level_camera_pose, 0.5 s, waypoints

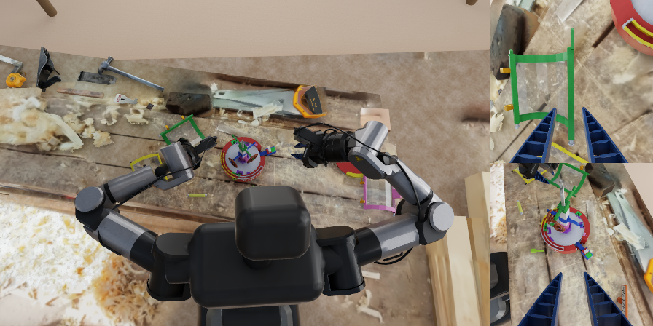R 180 1010 364, -55 80 23, 35 -2 94, 28. L -203 1182 423, 0 87 49, 53 41 -74, 33. Camera 1271, 1 95 30, 100 -1 0
R545752341445580523535498594028 L449795356500587549553541426033

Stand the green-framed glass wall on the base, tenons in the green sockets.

R545752341445580523535497593028 L449806360498588547552542426032
